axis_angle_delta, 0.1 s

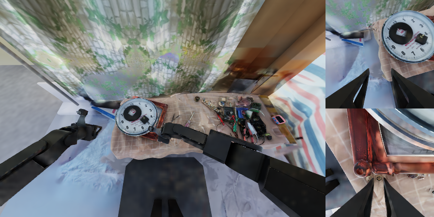R 401 18 13, 5 18 -98, 96 -28 0, 21. L 411 376 170, 55 -11 -83, -19 -98 1, 51. Base. Camera 217 24 700, 51 -1 -86, 0 -100 1

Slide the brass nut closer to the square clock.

right position: 0.0 0.0 0.2; rotation: -0.77 0.38 -0.52 0.4; gripper: 2.2
left position: 0.0 0.0 0.0; rotation: 0.96 0.13 -0.24 0.1; gripper: 5.2
base: 0.0 0.0 0.0
